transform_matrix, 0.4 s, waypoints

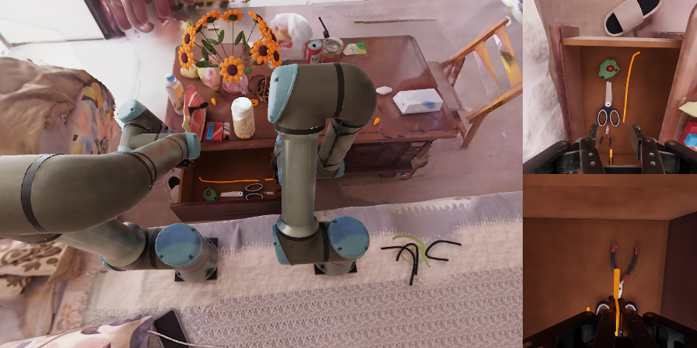R 366 -66 303, 0 11 -99, -100 0 0, 5. L 357 260 505, 1 -35 -94, 100 1 0, 42. Camera -191 3 1409, 47 0 -89, -5 -100 -2
right matrix: 0.000 -1.000 0.003 0.366 -0.994 0.000 0.108 -0.066 -0.108 -0.003 -0.994 0.303; gripper: 0.005
left matrix: -0.013 1.000 0.007 0.357 0.937 0.015 -0.350 0.260 -0.350 0.002 -0.937 0.505; gripper: 0.042

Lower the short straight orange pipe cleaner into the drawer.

right matrix: 0.006 -0.998 0.065 0.405 -0.994 0.001 0.109 -0.066 -0.109 -0.065 -0.992 0.210; gripper: 0.000
left matrix: -0.032 0.999 0.008 0.358 0.938 0.033 -0.344 0.332 -0.344 -0.003 -0.939 0.570
